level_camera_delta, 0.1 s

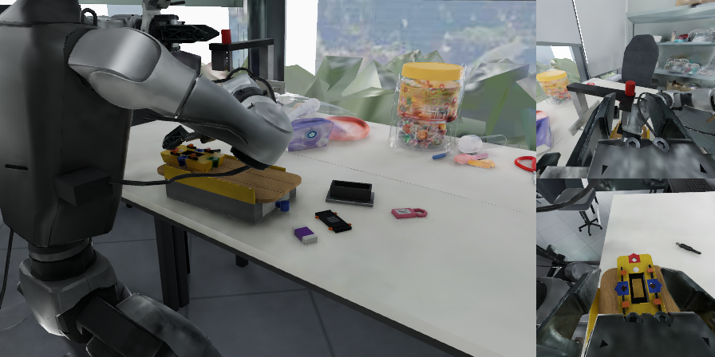R -165 258 816, -68 55 48, 59 3 81, 82. L -103 57 776, 95 -1 -30, -30 -2 -95, 41. Camera 359, 0 38 92, 100 0 0

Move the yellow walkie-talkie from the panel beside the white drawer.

R497498511503498500501 L500500500500500500501
